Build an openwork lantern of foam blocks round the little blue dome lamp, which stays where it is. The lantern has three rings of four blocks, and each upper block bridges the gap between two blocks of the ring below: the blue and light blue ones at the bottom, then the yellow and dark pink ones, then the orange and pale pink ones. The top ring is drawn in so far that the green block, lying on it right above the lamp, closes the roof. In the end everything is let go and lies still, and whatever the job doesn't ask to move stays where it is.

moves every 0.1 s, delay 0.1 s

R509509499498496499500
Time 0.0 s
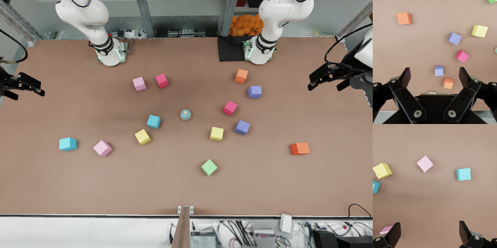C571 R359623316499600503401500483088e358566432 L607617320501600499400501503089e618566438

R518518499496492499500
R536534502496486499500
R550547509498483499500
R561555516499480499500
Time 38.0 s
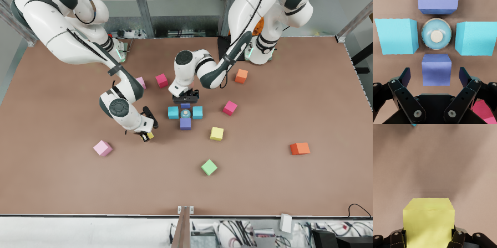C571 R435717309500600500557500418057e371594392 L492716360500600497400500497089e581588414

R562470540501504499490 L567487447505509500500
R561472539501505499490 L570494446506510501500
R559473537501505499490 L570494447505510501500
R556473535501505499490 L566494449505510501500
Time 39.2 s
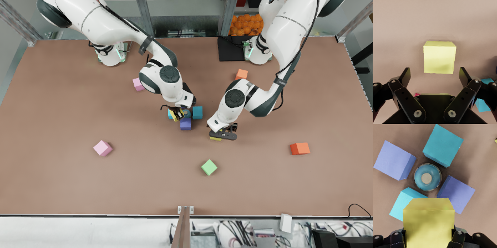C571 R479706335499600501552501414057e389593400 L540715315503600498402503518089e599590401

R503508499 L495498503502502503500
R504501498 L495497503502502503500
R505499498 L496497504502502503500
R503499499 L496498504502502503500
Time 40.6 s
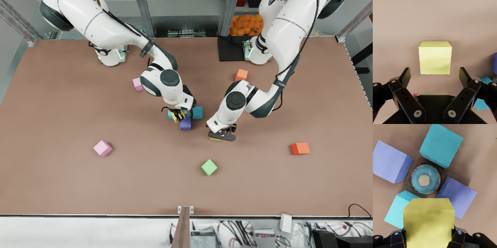C571 R479709335500600501550500414057e390595399 L539715315500600500402500520089e599591401

L501499502
L501499502
hold
hold
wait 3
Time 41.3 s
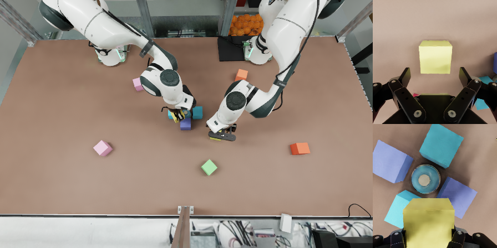C571 R479709335500600500550500414057e390595399 L539715315500600500402500520089e599591401

hold
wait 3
R501505500 L498511497
R502509500 L496521493
R502512501 L496531493
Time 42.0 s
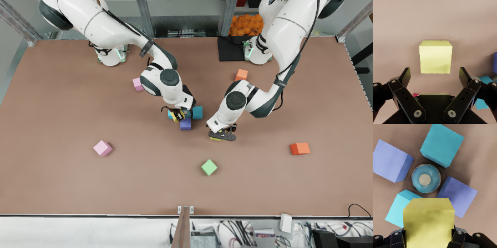C571 R479709335500600500550500414057e390595399 L539715315500600500402500520089e599591401

R501514501 L496539492
R502512500 L497538494
R503510500 L499534495
R505507499 L499524494
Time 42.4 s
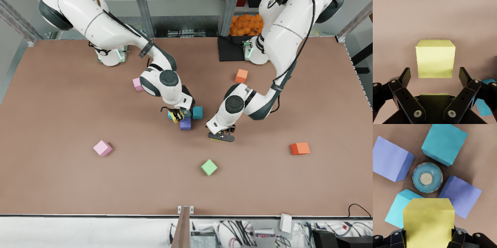C571 R478711336499600500550500414057e389595399 L539721317500600502402499520089e598593399

R505506499 L499516493497500499500
R506505498 L499510492497500499500
R506505498 L499508492497500499500
R505505499 L499508492497500499500
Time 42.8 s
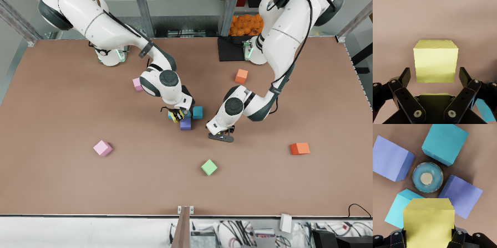C571 R478712336499600500550500414057e389595399 L539725317499600503402499519089e598595397

R505505498 L499508492497500499500
R505504498 L499508493497500499500
R504502497 L499508495
R504500497500500499531 L499505496498500499460
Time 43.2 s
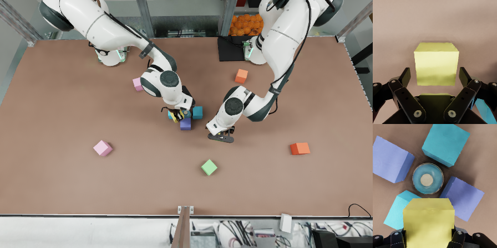C571 R478713336500600500551500414057e390595399 L539726316499600501402499520089e598595397

R503499497500500500531 L499503497499499499460
R502499498500500500531 L499500498499499500460
R501499500500499500524 L499498498500499500460
R499500501500499500512 L500498498500499500460
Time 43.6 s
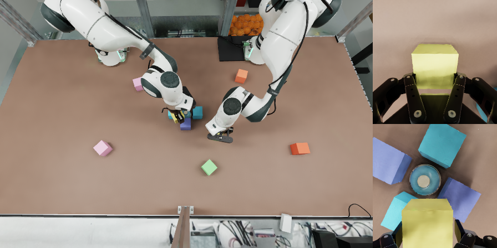C571 R480713335500600500550500414082e390596398 L539728315500600500402500520058e597596397

R498500501 L500499499500500500460
R498500501 L501500500500500500460
R498500501
R498500501
R498500501
R498500501
R498500501
R495487505 L502487505
R492475508 L503474510
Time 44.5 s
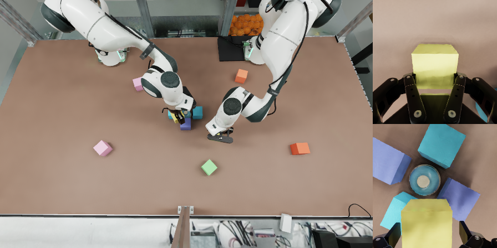C571 R480713335500600500551500414088e390596398 L539727315500600500402500519058e597596397

R490459513501503500500 L497458517501505500490
R487445518501507501500 L493445524501510500490
R483451533501517501500 L484442534501516500490
R479463547501526500500 L480445540501521500490
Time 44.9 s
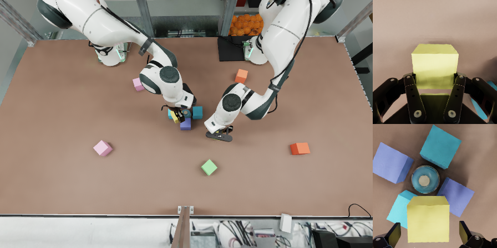C571 R480704336500600499549499413088e389592401 L536719316500600499403500523058e597592400

R472482564502535500500 L476455547502525500490
R465495575502541500500 L474464549502527500490
R462503578501546500500 L473472552502529499490
R459505579500549500500 L473478554501530499490
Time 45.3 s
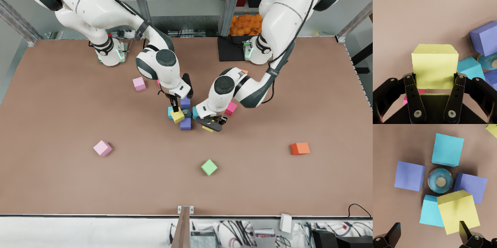C571 R475700351500600501518501402088e385582411 L526707326499600499411500545058e597586406

R459506578499551500500 L474481555501530499490
R460505576498553499500 L475482555501530499490
R460505574498553499500 L476483554500529498490
R460505573498552499500 L476483553500528498490
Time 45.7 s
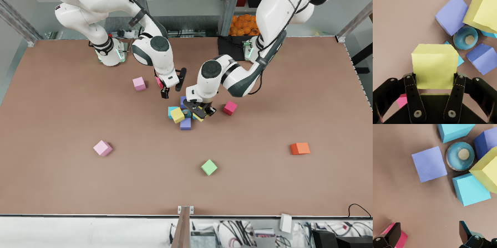C571 R467704373499600502468501405088e382574424 L514703340499600500427499568058e596583411

R460505571498549499500 L479491548500524498490
R461506569497547499500 L482499544500522499490
R465510559497542499500 L489510530500515499490
R469514550497538499500 L492518517500510499490
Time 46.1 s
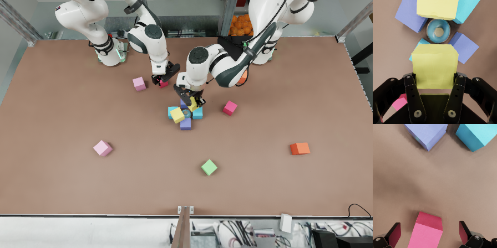C571 R459709392499600503432501427088e379568435 L505701352499600500442499581058e594581414

R476515534497527499500 L498520510499506500490
R482515521498518498500 L502520508500504501490
R488508509498511498500 L503515506
R492502502498507498500 L503508504
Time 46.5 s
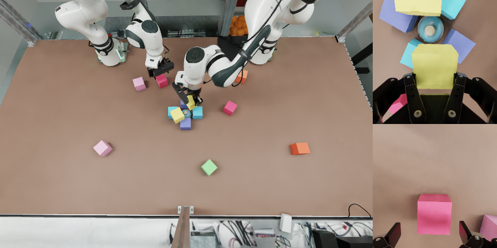C571 R452715406498600501415499448088e377567441 L504706357501600500448500585058e592582413

R496498500498506498500 L502502503
R497496499498505498500 L501500502
R497496499499504499500 L501499502
R496496499499504499500 L501499502
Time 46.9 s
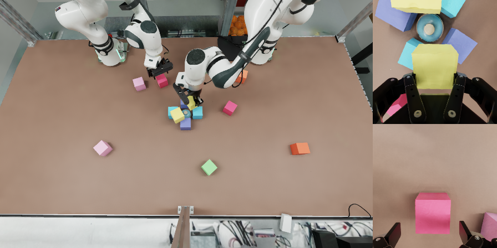C571 R451716407499600501413499451088e377567442 L504708357500600501448500585058e592583413

R496497499499504499500 L501499502
R496496499499503499500 L502499502
R496496499 L502498502
R497496499 L502498501
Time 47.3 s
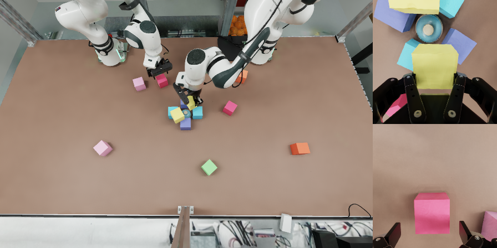C571 R451716406500600501412500453088e377567442 L504709357500600501449499586058e592583413

R499497500 L502497501
L502497501
L502497500
R501501502 L502497500
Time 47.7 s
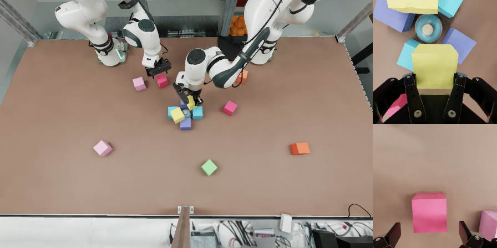C571 R450715406500600500411500454088e376566444 L504709358500600500449499586058e592583413

L501498500
hold
hold
hold
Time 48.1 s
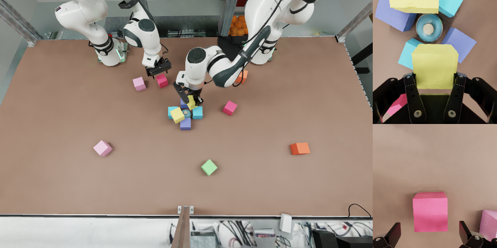C571 R450715406500600500411500454088e376566444 L504708357500600500449500586058e592582414

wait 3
L501505501
L502509501
L502513501
L501514501
L499512500
L497509500
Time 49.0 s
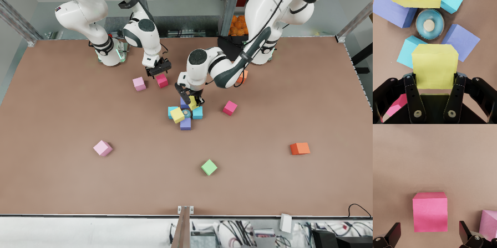C571 R450715406500600500411500454088e376566444 L506710358500600500449500586058e592582413

L495507499
L495506499
L495505499
L495505498
L495505498
